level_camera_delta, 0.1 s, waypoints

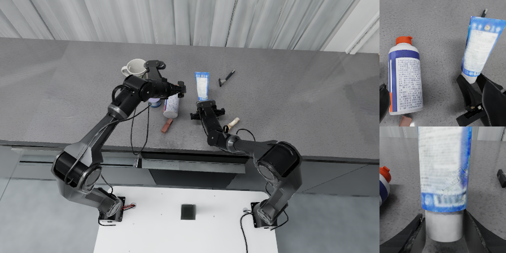R 76 742 524, -19 31 93, 98 1 20, 34. L -53 607 491, 36 73 58, 93 -29 -21, 88. Camera 795, 2 88 48, 100 -2 0

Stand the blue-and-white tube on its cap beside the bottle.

R490479498512502492466 L518473499498501496499
